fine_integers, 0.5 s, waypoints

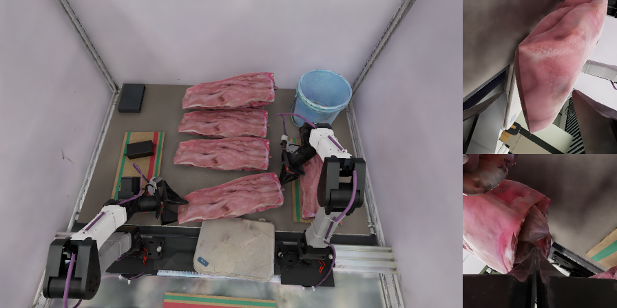R 245 -213 88, -25 54 -80, -3 -83 -56, 0. L 129 144 73, 22 -88 -42, 47 -29 84, 80. Camera -110 -48 968, 47 2 -88, 4 -100 0
24497,-21330,8788,-25299,-620,3374,0,12923,14367,7344,19070,6296,-981,7992

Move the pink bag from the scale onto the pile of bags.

23966,-20235,9378,-24712,-439,3728,0,13470,14130,7883,18947,5950,-708,7946
